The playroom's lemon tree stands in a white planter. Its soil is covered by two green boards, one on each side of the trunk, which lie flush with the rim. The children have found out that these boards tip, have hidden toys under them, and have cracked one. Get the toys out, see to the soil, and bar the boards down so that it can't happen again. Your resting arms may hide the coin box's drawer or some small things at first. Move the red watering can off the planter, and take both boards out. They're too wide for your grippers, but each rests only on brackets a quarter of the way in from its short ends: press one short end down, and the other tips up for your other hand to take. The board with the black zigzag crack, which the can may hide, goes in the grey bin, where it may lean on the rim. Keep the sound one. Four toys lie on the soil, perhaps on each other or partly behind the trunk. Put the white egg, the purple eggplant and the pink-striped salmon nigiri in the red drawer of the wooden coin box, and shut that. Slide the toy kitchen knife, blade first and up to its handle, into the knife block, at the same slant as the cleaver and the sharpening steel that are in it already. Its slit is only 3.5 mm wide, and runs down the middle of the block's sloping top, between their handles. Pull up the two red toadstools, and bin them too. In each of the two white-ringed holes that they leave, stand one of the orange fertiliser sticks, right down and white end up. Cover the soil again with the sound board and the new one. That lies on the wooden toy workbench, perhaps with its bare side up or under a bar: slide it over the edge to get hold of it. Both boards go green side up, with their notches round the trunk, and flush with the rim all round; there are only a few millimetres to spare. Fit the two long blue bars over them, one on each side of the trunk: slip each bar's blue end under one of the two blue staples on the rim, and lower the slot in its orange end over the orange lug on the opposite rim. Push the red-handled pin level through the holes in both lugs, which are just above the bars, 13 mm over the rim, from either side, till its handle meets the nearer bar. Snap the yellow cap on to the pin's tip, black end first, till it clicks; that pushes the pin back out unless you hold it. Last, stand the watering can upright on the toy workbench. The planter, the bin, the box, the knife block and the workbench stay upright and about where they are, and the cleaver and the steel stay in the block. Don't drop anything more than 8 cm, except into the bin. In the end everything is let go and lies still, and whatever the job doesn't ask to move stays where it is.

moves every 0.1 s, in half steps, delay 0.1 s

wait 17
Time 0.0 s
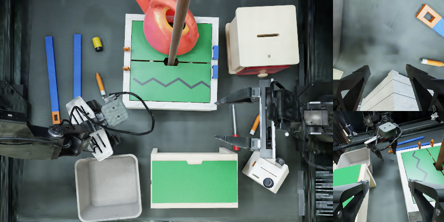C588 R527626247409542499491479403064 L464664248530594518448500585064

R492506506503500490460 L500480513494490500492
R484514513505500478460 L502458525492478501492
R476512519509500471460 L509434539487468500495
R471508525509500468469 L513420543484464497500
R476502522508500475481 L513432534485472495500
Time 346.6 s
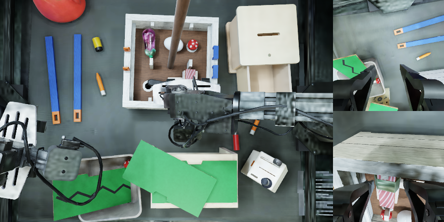C588 R518659271518595526598483495044 L437625237501600499516501599042

R497496497500500500461
R498498499500500500461
R495476496500500500461
R494456495
R488440492
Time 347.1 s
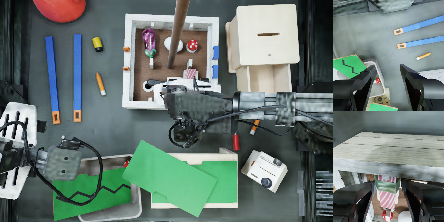C588 R519659271520595526598481494040 L437625237501600499516501599042

R485434490
R484436491500496506490
R484440491501496508490
R485446493501498508490
R485450493501498508490
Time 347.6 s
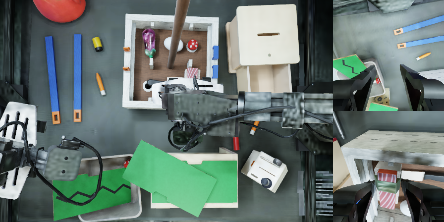C588 R519651270521594526598480493040 L437625237501600499516501599042

R485456493500498506490
R484458494500496506490
R487462494499496507490
R488464495501498508490
R488464495501498508490
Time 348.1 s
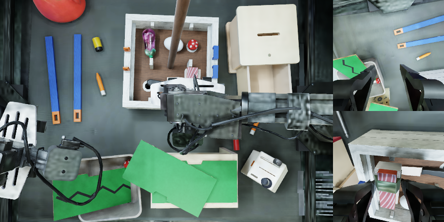C588 R518646269522594526598480493040 L437625237501600499516501599042

R487466494501498508490
R488466495500498506490
R487466497500498506490
R488470495499498507490
R490476497499496507490
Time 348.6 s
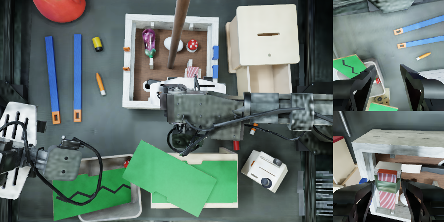C588 R518644269522594526598479493040 L437625237501600499516501599042

R490478497501496508490
R490476497502498507490
R490478497502498507490
R491480498500498506490
R491480498500498506490
R491480498500498506490
R491480498502498507490
R490480499502498507490
R491480498500498506490
R491480498500498506490
R491480498500498506490
R491480498500498506490
R519456487500496506490
R546434474500494506490
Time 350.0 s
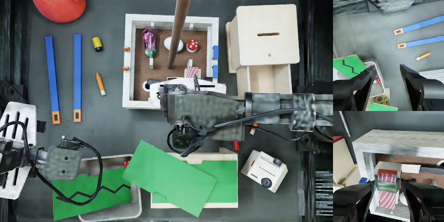C588 R518643269521594526598480494040 L437625237501600499516501599042

R570438470500492506490
R579458475500492503490
R581472482500492503490
R554480489500494503490
R555486497
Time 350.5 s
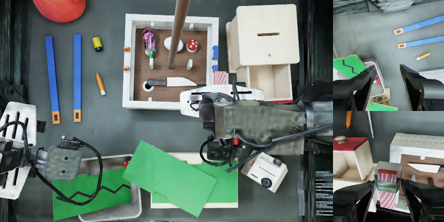C588 R533635265519595526598481497040 L437625237501600499516501599042

R566490503
R577492508500494503490
R553492506
R554496514
R564502521
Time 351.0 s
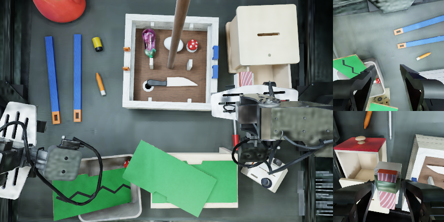C588 R547633265517595526598482501040 L437625237501600499516501599042

R557500523
R554500523503498500490
R557502520
R554502520
R550502519
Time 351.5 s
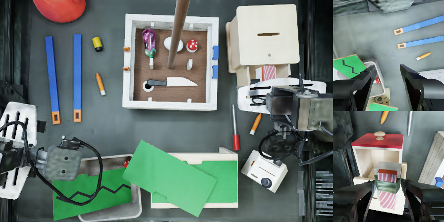C588 R560634268517595527598482502040 L437625237501600499516501599042

R543504518
R537504516
R528506513500498500490
R523508510
R516512509
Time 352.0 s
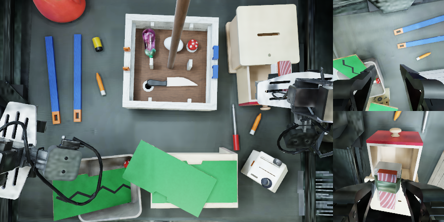C588 R568635271516595527598483502040 L437625237501600499516501599042

R512516508
R508518507
R505518507
R502512504
R502512504
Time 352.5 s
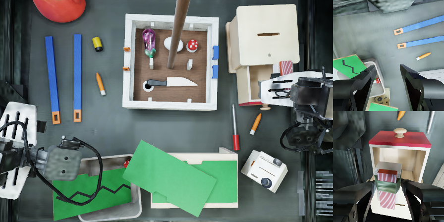C588 R571638272516595527599483503040 L437625237501600499516501599042

R502516504
R500516503
R500518503
R502514504
R500508503
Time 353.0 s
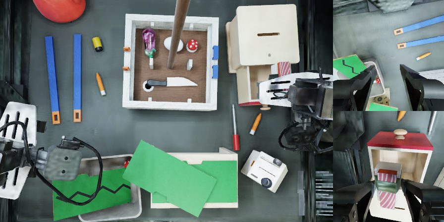C588 R571641272515595527599483503040 L437625237501600499516501599042

R499504504
R499502504
R502502504
R499502504
R499502504
R502502504
hold
R499502504
R499502504
R499502504
R502502504
R498518506
R496534505
R496542505
R500542503
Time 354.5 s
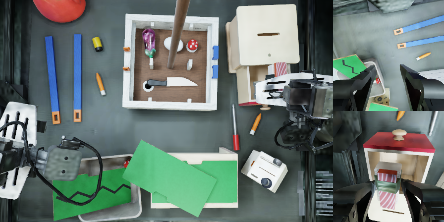C588 R570645272516595527598483503040 L437625237501600499516501599042

R502538504
R502534501
R502530501
R502526501
R502522501
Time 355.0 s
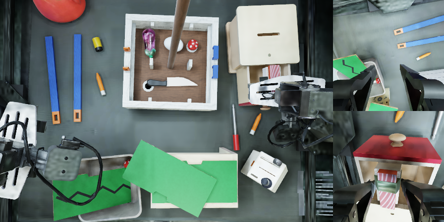C588 R570652272516595527598483503040 L437625237501600499516501599042

R502520501
R502516501
R503514500
R503514500
R503514500
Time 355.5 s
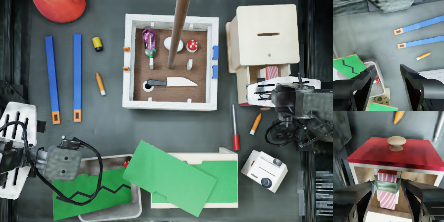C588 R570656272516595527598483503040 L437625237501600499516501599042

R502512501
R503514500
R503510500
R503506500
hold
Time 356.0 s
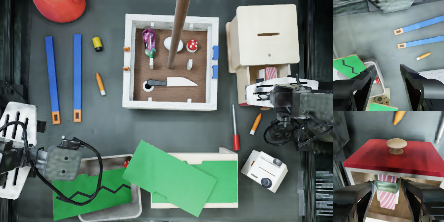C588 R571658272516595527598483503040 L437625237501600499516501599042

hold
hold
R502502501500500497514
R502502501500500497508
R500500500500500500506
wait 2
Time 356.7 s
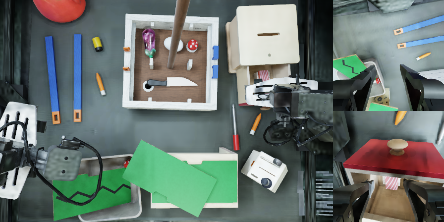C588 R571658272517595527598482503048 L437625237501600499516501599042

hold
R500472500
R497446500
R494426500
R492416501
R493416508499506504500
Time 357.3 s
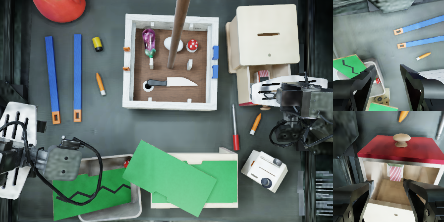C588 R572650272518595528598481502048 L437625237501600499516501599042

R495418515499514507500
R502434528501528511500
R507450535501538514500
R510460540501544517500
R510462540503544518500
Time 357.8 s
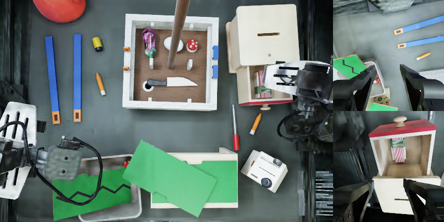C588 R574637277517595525598486485048 L437625237501600499516501599042

R504464535503544518500
R497466531503544518500
R488472526501544517500
R480474523503542515500
R470480519503542515500
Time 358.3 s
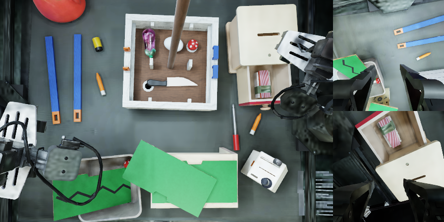C588 R575632283514597521588498452048 L437625237501600499516501599042

R462484517503542515500
R457486516501544517500
R453488515501544517500
R452488517501544517500
R452488517500542516500
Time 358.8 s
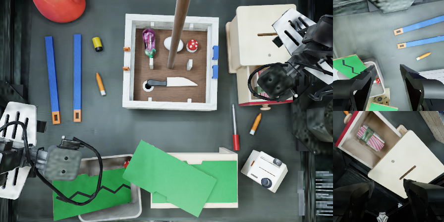C588 R569630286511598518566506425048 L437625237501600499516501599042

R450490518500542516500
R450490518500544516500
R450490518501544517500
R450490518501544517500
R450492518500544516500
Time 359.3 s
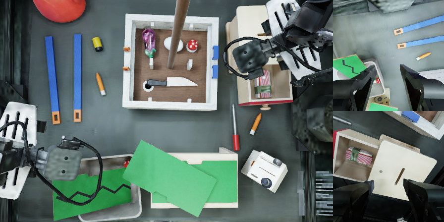C588 R560630288508599514537510408048 L437625237501600499516501599042

R450490518500544516500
R450492518498544514500
R449490520500542516500
R449492520500542516500
R449492520500544516500
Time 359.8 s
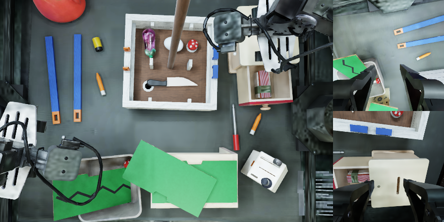C588 R550631291505599511502511401048 L437625237501600499516501599042

R449492520498544514500
R449492522498544514500
R451492524498544514500
R451492524498544514500
R451492524498544514500
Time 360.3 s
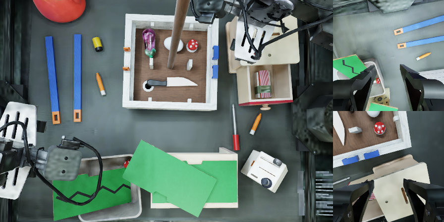C588 R541632294501600508468508406048 L437625237501600499516501599042

R451492524498544514500
R449492525498544514500
R449492525498544514500
R449494525498544514500
R451492526498544514500
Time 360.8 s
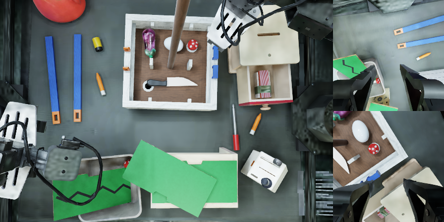C588 R532634298497600505437502423048 L437625237501600499516501599042

R448494527498544514500
R447496525497544513500
R441496523497544513500
R435496521497544513500
R428500517497544513500
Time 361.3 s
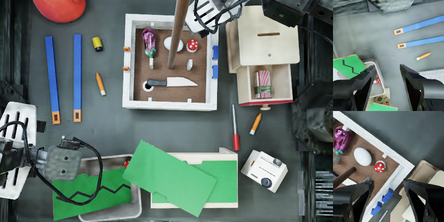C588 R522637302494600502414496450048 L437625237501600499516501599042

R420500513498542514500
R420502508498538514500
R419500499498532514500
R426498497498526511500
R433496495499522510500
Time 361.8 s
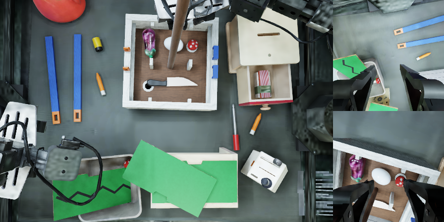C588 R509642304489599501402490480048 L437625237501600499516501599042

R442492497499518510500
R449492495501516511500
R456488496502514510500
R459486496501510508500
R463484494501508508500
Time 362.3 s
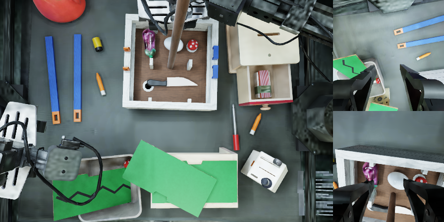C588 R500645303488599501401488495048 L437625237501600499516501599042

R467482495502508510500
R471482497503506508500
R472480499503504508500
R473480498503504508500
R476478500503504508500
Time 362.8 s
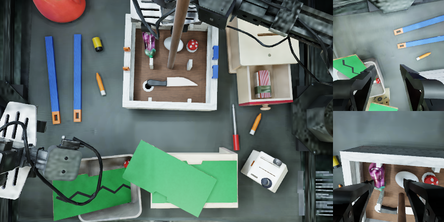C588 R496647302487599500401487501048 L437625237501600499516501599042

R476478500503502508500
R477478499502502507500
R477476499503502508500
R479476497503502508500
R481476497503502508500
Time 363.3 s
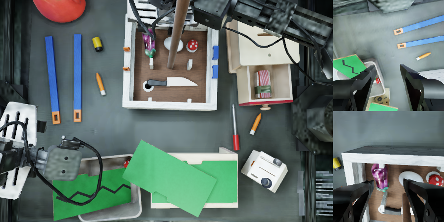C588 R494648302486599500401486504048 L437625237501600499516501599042

R483474501503500508500
R484474500503500508500
R483474501503500508500
R486476501502500507500
R486474501503498508500
R486472501503498508500
R487472502505498507500
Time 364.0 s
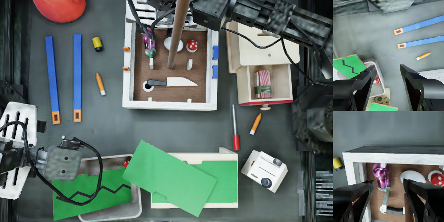C588 R494648302486599500401486505048 L437625237501600499516501599042

R486474501505498507500
R487474502503498505500
R486474501505498507500
R487474500503498508500
R487474502503498508500
R489474501503498505500
R490474499503498505500
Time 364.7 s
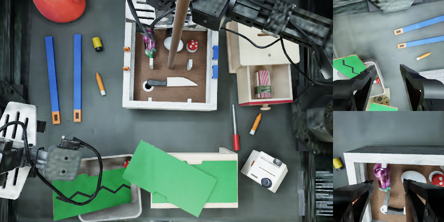C588 R493648302486599500401486505048 L437625237501600499516501599042

R489474501505500507500
R487474502505500507500
R487474502503498508500
R487474500503498508500
R487474500503498508500
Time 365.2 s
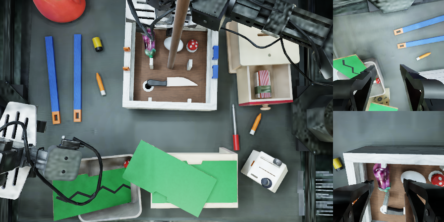C588 R493648302486599500401486506048 L437625237501600499516501599042

R489474501503498505500
R489474501503498505500
R489474501505498507500
R489474501505498507500
R489474501505498507500
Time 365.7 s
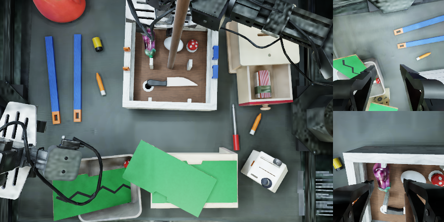C588 R493648302486599500401486506048 L437625237501600499516501599042

R489474501505498507500
R489474501505498507500
R482488500503498508500
R474500499503498508500
R471508497503498505500
R473506495503498505500
R473500498503498508500
R476498500503498508500
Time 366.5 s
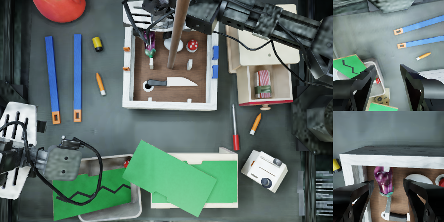C588 R491653301486599500401486505048 L437625237501600499516501599042

R480494502503500508500
R483494501503500505500
R484492500503500505500
R484492500503498505500
R484488500505498507500
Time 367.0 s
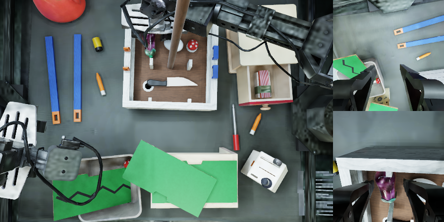C588 R490657302486599500401486506048 L437625237501600499516501599042

R484490500505498507500
R486490498503498505500
R489492498
R489488498503498505500
R490484499503498505500
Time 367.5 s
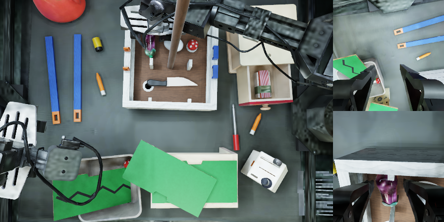C588 R489659302485599500401485505048 L437625237501600499516501599042

R490482499503498505500
R491482498
R493482499
R493482499
R494482498
R494484498
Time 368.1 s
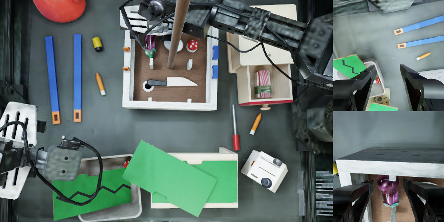C588 R488659302484599501401484505048 L437625237501600499516501599042

R496484499
R496484499
R496484499
R496484499
R496486499
R497488500
R499494502
hold
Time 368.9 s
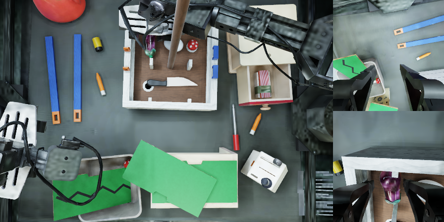C588 R488657301483599502402483505048 L437625237501600499516501599042

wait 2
R504506501
R504512501
R506516502
R509516502
R509514502
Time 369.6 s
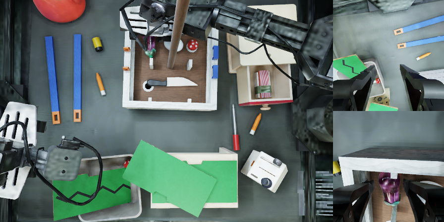C588 R488659301483598502402483504048 L437625237501600499516501599042

R506508502
R505504504
R508506507
R509510505
R509508505
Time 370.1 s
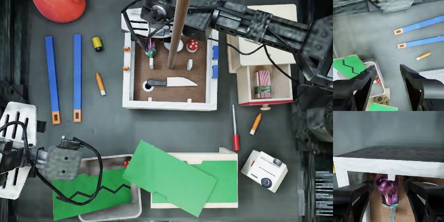C588 R489660301483598502402483504048 L437625237501600499516501599042

R506506505
R506506505
R505504504
R505504504
R505504504
R505504504
R505504504
R506504505
R505504504
R505504504
R505504504
R505504504
R505502504498502499460
R505500504498502499460
